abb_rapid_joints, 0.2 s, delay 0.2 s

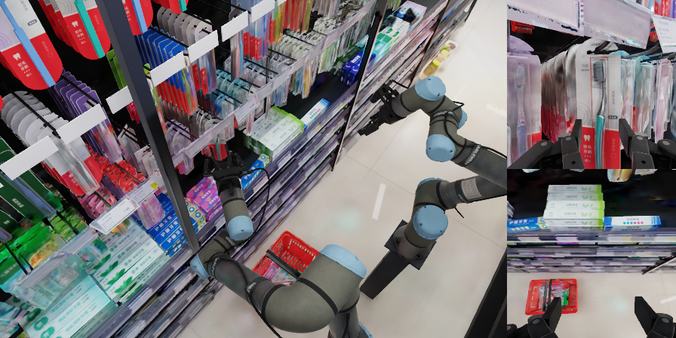R joints -72 -54 -111 -77 83 15, 379 -405 1079, 49 1 -87, 1 -100 -1, 88. L joints -91 -111 -102 38 58 -2, 691 58 1122, 82 -56 9, -56 -83 0, 48. Camera 112 540 2054, 38 -43 -82, -75 -66 0
T_ROB_R: MoveAbsJ [-72.3,-54.5,-110.9,-77.2,83.3,14.8], vmax, fine, tool0;
T_ROB_R: g_MoveTo 87.6;
T_ROB_L: MoveAbsJ [-91.3,-111.1,-102.4,37.7,58.1,-2.5], vmax, fine, tool0;
T_ROB_L: g_MoveTo 47.8;

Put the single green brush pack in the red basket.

T_ROB_L: MoveAbsJ [-92.3,-113.6,-98.6,36.7,58.7,-2.5], vmax, fine, tool0;
T_ROB_L: g_MoveTo 7.1;
